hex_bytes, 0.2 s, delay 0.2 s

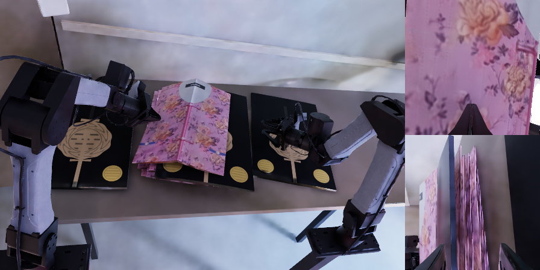R 349 687 705, -73 31 62, 33 94 -8, 43. L -32 658 660, 74 58 32, 60 -80 4, 0. Camera 755, 13 73 67, 98 -17 0

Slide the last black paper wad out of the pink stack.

7CB7EA8318107F48028C97EE80380E800800800FFF
